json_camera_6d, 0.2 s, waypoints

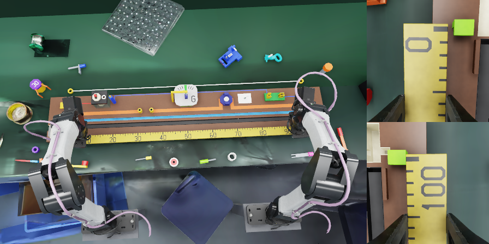R 461 29 1049, 35 26 90, 5 95 -30, 33. L -418 69 1039, -34 31 89, -5 -95 31, 34. Camera 1084, 0 -27 -96
{"right": {"position": [0.461, 0.029, 1.049], "rotation": [0.936, -0.144, -0.320, 0.045, 0.954, -0.297], "gripper": 0.033}, "left": {"position": [-0.418, 0.069, 1.039], "rotation": [-0.938, -0.065, -0.342, -0.048, -0.949, 0.312], "gripper": 0.034}}

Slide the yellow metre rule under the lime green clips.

{"right": {"position": [0.463, 0.038, 1.054], "rotation": [0.937, -0.159, -0.312, 0.045, 0.939, -0.341], "gripper": 0.000}, "left": {"position": [-0.418, 0.075, 1.047], "rotation": [-0.939, -0.077, -0.335, -0.048, -0.936, 0.349], "gripper": 0.000}}
